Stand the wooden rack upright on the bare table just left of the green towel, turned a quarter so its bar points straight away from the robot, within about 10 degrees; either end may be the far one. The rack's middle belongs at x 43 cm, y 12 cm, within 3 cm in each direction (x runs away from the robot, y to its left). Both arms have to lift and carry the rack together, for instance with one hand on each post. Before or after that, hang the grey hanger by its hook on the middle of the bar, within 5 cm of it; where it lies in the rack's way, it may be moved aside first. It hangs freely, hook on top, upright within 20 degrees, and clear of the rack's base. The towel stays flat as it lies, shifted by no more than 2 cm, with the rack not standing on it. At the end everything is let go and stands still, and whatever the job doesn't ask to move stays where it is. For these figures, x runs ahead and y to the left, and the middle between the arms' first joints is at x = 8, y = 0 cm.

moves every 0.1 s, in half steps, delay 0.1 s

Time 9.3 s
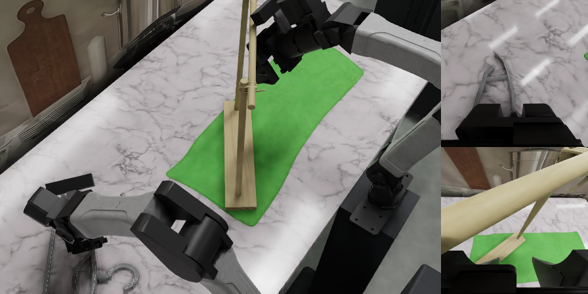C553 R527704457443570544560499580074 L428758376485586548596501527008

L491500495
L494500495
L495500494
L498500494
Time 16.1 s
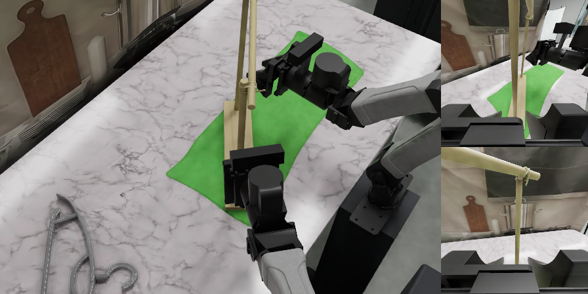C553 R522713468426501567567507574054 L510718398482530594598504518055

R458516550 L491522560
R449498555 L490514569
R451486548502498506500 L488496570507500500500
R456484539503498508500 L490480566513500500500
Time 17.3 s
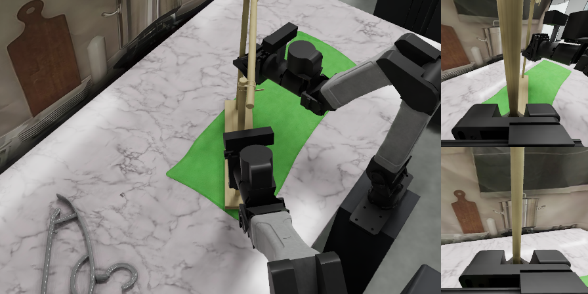C553 R511717480426504567567508574012 L508726412482533593598503518012

R496502508500500500489 L499488511504500499488
R496492508 L499480511
R498482507 L499468511
R498456507 L499444511
R499432506 L497420510
R500410503 L498402507
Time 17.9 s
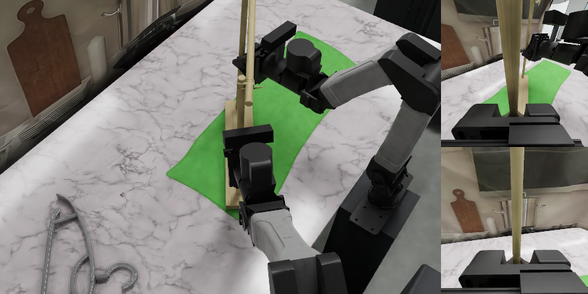C553 R511716480426506567567508574012 L508724413482534592598502518012

R500398503 L498394507507500502490
R500420500 L498412504
R500444500 L500432503
R502472499 L501456502
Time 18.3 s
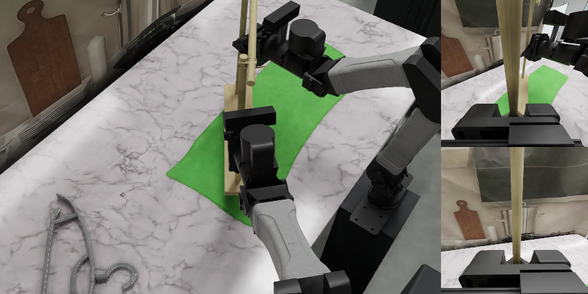C553 R510703481426504567567508573012 L508711413482532593598503518012

R500486497 L500470503
R500486497 L500472503
R500482500 L498472504
R500476500 L496470505507500502490
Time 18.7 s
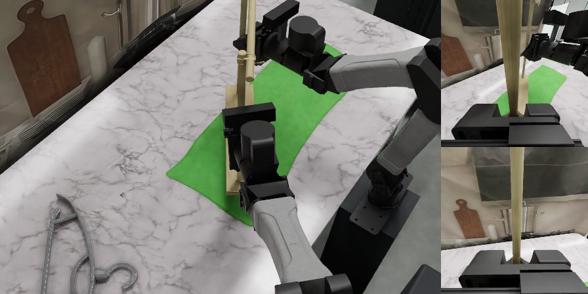C553 R510703481426506567567508573012 L508711413482534592598502518012

R500476500 L496468505507500502490
R498474501 L496468505507500502490
R498474501504500505490 L496468505507500502490
R498474501504500505490 L496468505508500504490
R498472501504500505490 L495468506508500504490
R498472501504500505490 L495468506508500504490
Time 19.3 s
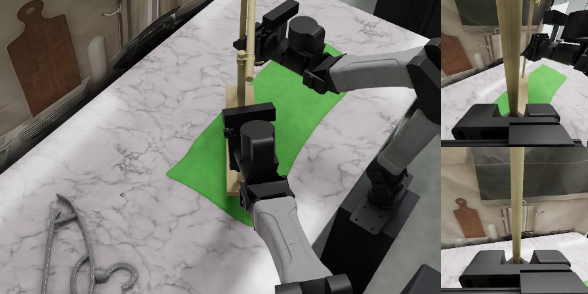C553 R511704481426507567568508573012 L508711413482535592598502518012

R498472501505500504490 L495468506508500504490
R498472501506498505490 L495468506508500504490
R497470500506498505490 L495468506508500504490
R497470500505500506490 L495468506508500504490
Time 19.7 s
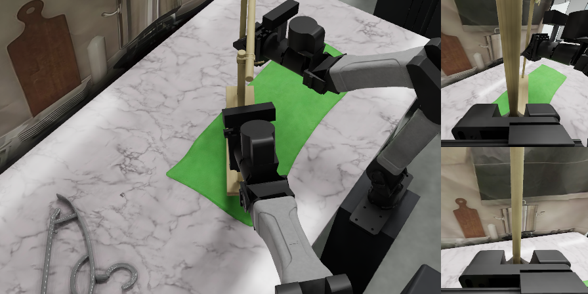C553 R511704481426507567568508573012 L508711413482535592598502518012

R498470501506500505490 L496470508508500504490
R498470501506500505490 L496472508510500503490
R500472503506500505490 L496472508510500503490
R498472501506500505490 L498472507510500503490
R498470501506500505490 L498472507510500503490
R498472501506498505490 L496472508510500503490
R500470503506500505490 L496472508510500503490
R498472501506500505490 L496472508510500503490
R498472501506500505490 L496472508510500503490
R498470501506500505490 L496472508510500503490
R488470494506496505490 L494472499510496503490
R479470486506492505490 L494472492510494503490
R456470469506484505490 L490474475508484501490
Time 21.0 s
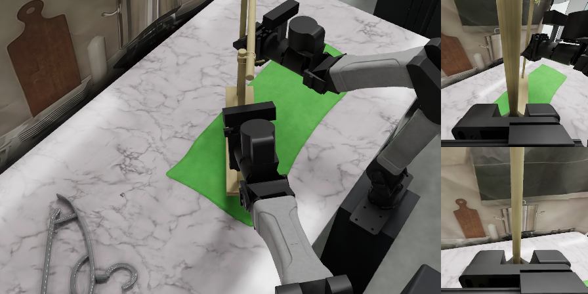C553 R510703480426507567567509573012 L508710412482535592598502518012

R435472454507476502490 L490480460507476500490
R412480434507466502490 L487486444507468500490
R393492420504460499490 L486498435506460498490
R386508411502456496490 L482510431504456495490
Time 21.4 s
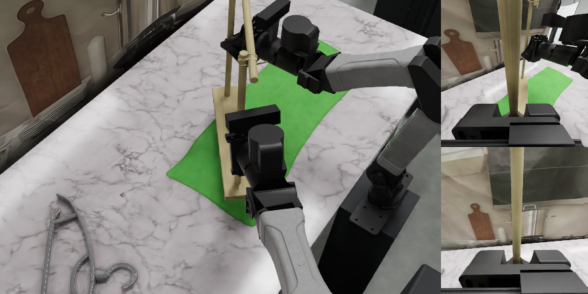C553 R501698473419503558558510581012 L506705406472532590596505528012

R384512405504454495490 L479514430502454493490
R387510403505454496490 L476516433502452493490
R389508399506454498490 L476518435502452496490
R392508396506454498490 L472522438502452496490
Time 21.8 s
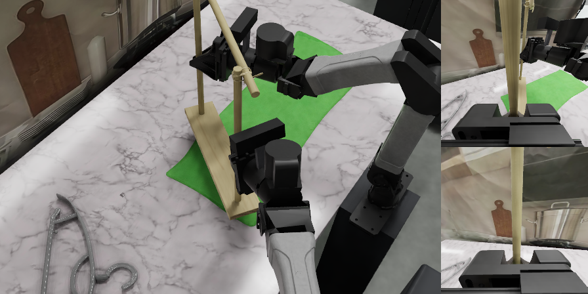C553 R483699458408504538539511592012 L505705394455532583588503547012

R393508393507454500490 L471524439502452496490
R395510389507454500490 L468528439502450496490
R396510388507454500490 L469534440502450496490
R399514386507454500490 L468540442500450497490
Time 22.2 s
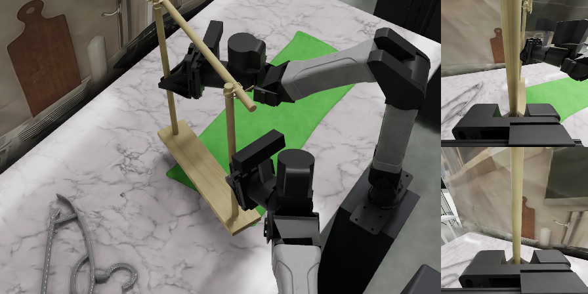C553 R466701442402505517518511598012 L502706385439531573577503564012

R403518383508454501490 L466544443500450497490
R408530384506454501490 L467554444500452497490
R413538383506454501490 L469562446499452496490
R428554399506462501490 L472574454499458498490
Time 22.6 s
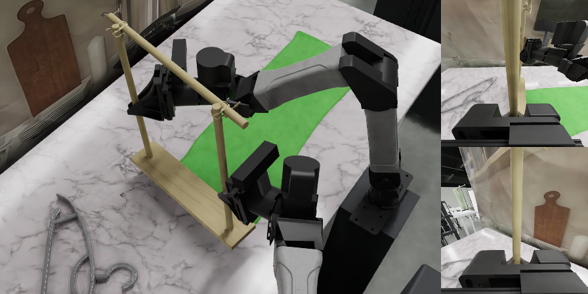C553 R451704425400505496496510599012 L498709377425532558562501579012

R442562418505468504490 L475582461499464498490
R465560448504478505490 L481580472498474501490
R477550467505484506490 L484572479498480504490
R485530481505490509490 L486558485499486506490
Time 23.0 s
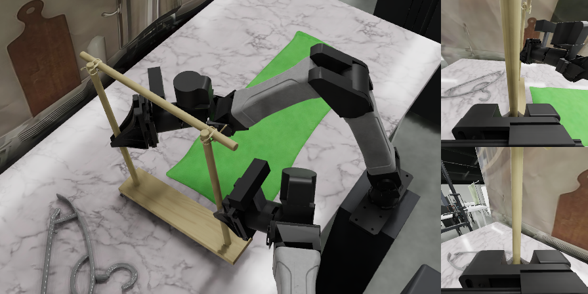C553 R443715414402508483484511598012 L496719372420534549552499586012

R490522487505492509490 L486552488498488507490
R494528492503494508490 L489552489496488505490
R497536492502494506490 L490556487495490504490
R498536494 L492550486495492504490
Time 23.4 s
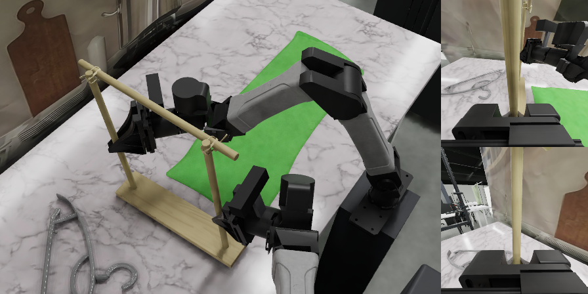C553 R442717413402505480481508598012 L495723372418532547549499587012

R500536493 L493542485496492501490
R501536494 L495536486494494502490
R501536494 L495534486493494500490
R501536494 L495534486493494500490
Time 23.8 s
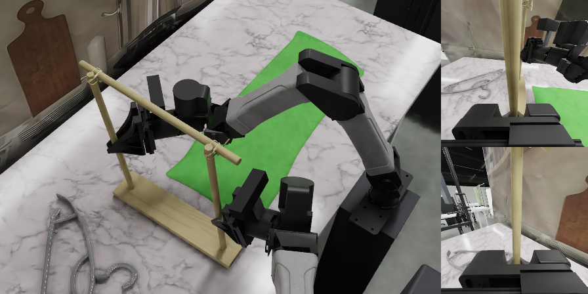C553 R441717413402502479480507598012 L495724372417531546549499587012

R501536494 L495534486493494500490
R502536496 L496532485493494500490
R502536496 L496534485493494500490
R504536495498498494490 L496530485494494499490
R504536495498498494490 L496528485496496501490
R504536495498498494490 L496528485496496501490
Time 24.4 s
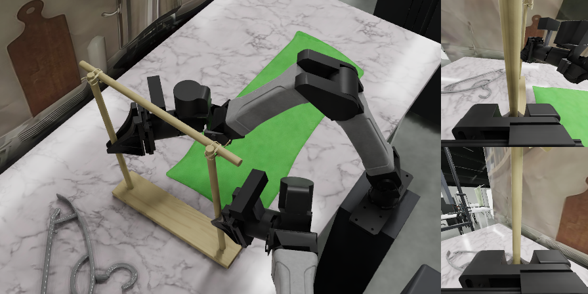C553 R441717412402501479479506598012 L495725372417531546548499588012

R503536498498498494490 L496526485496496501490
R503536498497500492490 L496524485493496500490
R503536498498500491490 L496524485493496500490
R502536496498498491490 L497524487494496499490
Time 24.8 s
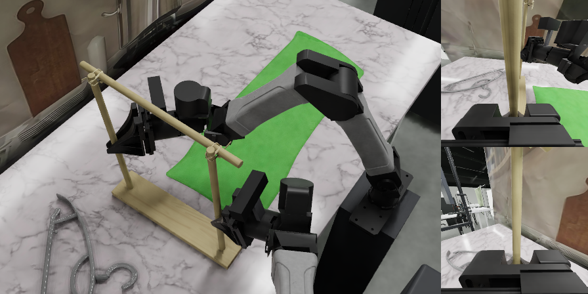C553 R441717412402501479479506598012 L495726372417531546548499588012

R503536498498500491490 L497524487494496499490
R503536498498500491490 L496524485493496500490
R503536498498500491490 L497524487493496500490
R503536498498500491490 L497524487494496499490
R503536498498500491490 L496524485494496499490
R503536498497500492490 L496524485494496499490
R503534498498500491490 L497524487493496500490
R503534498497498490490 L497524487493496500490
R503534498497498490490 L497524487493496500490
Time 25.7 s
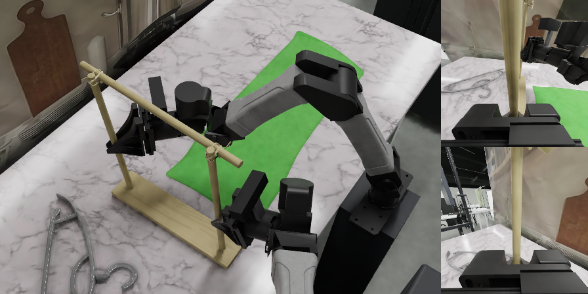C553 R441717412402500479479506598012 L495726372417531546548499588012

R503534498497500490490 L497524487494496499490
R502524499500500493540 L497516490496498501540
R502514499499500496540 L498510494497498500540
R502514499499500496540 L498510494497498500540
R500504500499500498525 L498512491494498502525
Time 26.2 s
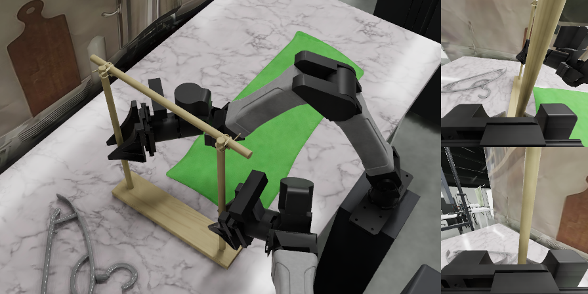C553 R441719412402501479479506598047 L495725373417531546547497588047

R514496502500500500517 L506514488493500500505
R528496506500500500516 L511514484490498500500
R553492513 L522514476489498499500
R569468515 L530512467486498498500
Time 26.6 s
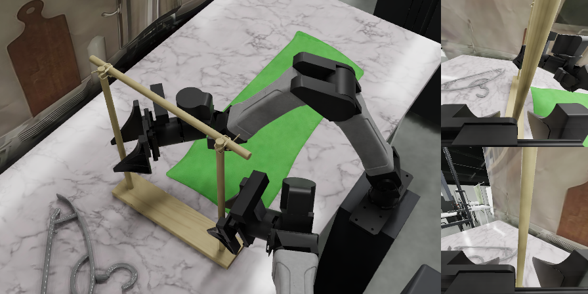C553 R444725412402506479479508597075 L497725374418531547548494588062

R597428518503498510500 L533512454483496501500
R615394522505498516500 L529512442478494504500
R628380512508496514500 L509512423471492505500
R631388503510494510500 L489510407466490506500
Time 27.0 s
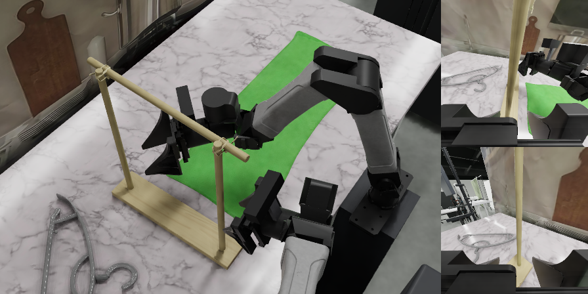C553 R462727414403512479481511597074 L505723372420534550550491586062

R630414491510494503500 L461514381453490501500
R633444489511494494500 L445518363442494497500
R631466487509496488500 L445522366441498489500
R631476490507496487500 L452528375439504486500
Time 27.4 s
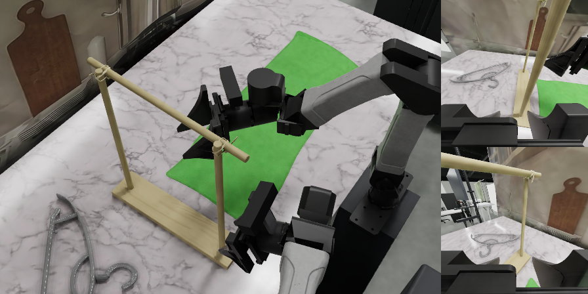C553 R482713414403510478479508598074 L500722359419542541544498590062

R628482490509498488500 L468532403441512485500
R627486488508498491500 L479532420444516483500
R622494485508498491500 L486522443453518481500
R619500484507498492500 L487510460464518480500
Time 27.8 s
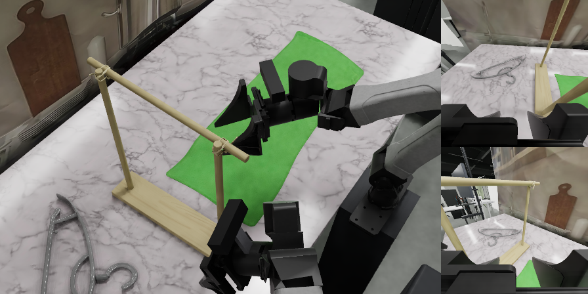C553 R502708412403513479480505598074 L492723343420553528538510592062

R611506483505500494500 L485494477473518478500
R605512482505500494500 L480484487479518479500
R592518482505500494500 L470476503479524476500
R582520482505500494500 L458474514474528472500
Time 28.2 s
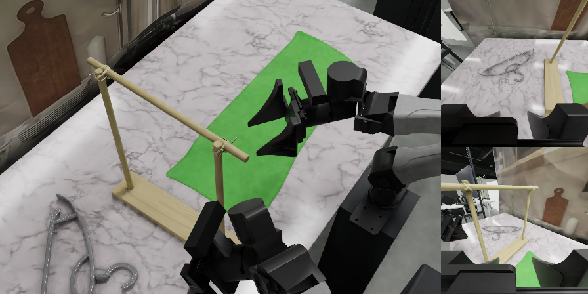C553 R519706411402512482482502598074 L487719337424562521537514592062

R563524484502498493500 L445480530472534466500
R547524486502498493500 L438486540473542465500
R528520491501498494500 L431498548475546464500
R517516492501498494500 L431508548475546464500
